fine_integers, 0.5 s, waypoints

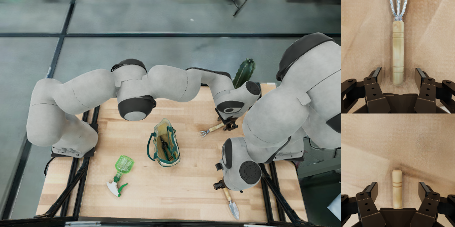R -196 -234 43, 0 0 -100, 33 -94 1, 62. L 112 -255 21, -6 14 -99, 90 44 1, 50. Camera -309 16 1024, 43 1 -90, 2 -100 0
-19587,-23428,4334,30922,5273,47,6170,11237,-25548,2099,-15938,-25553,-1296,5020

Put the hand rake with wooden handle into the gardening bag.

-19627,-23446,4313,30920,5258,35,6189,11032,-25352,2099,-15782,-25792,-1072,5
